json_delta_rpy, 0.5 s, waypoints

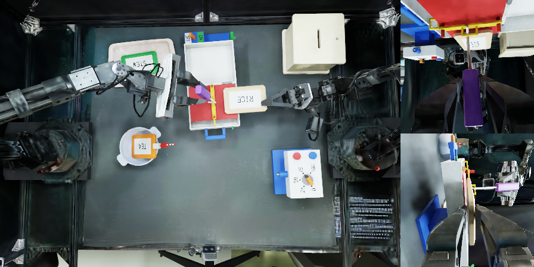R 127 -162 117, -23 97 -3, 2 4 100, 9. L 138 14 204, -11 -82 -56, 99 -11 -3, 21. Camera -9 5 871, 7 2 -100, -1 -100 -2

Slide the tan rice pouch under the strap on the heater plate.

{"right": {"position": {"x": 0.0, "y": 0.2, "z": -0.6}, "rotation": {"roll": -0.1, "pitch": -0.3, "yaw": 0.0}, "grip": 0.00}, "left": {"position": {"x": 0.8, "y": -2.2, "z": 13.6}, "rotation": {"roll": -1.2, "pitch": -0.7, "yaw": 0.1}, "grip": 0.00}}
